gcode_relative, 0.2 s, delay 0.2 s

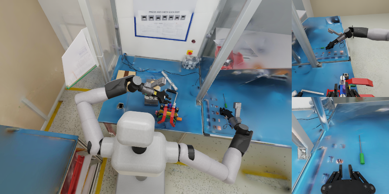R 430 -610 42, 85 14 -50, 10 -99 -11, 16. L 344 -159 265, -6 -85 -52, -100 9 -2, 21. Camera -199 -34 1173, 52 3 -85, 7 -100 1

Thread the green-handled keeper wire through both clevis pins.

T1 G91 G1 X7.2 Y-24.1 Z-0.7 A-3.8 B1.7 C-2.7 S30.6
T2 G91 G1 X0.0 Y0.0 Z0.0 A0.0 B0.0 C0.0 S19.9
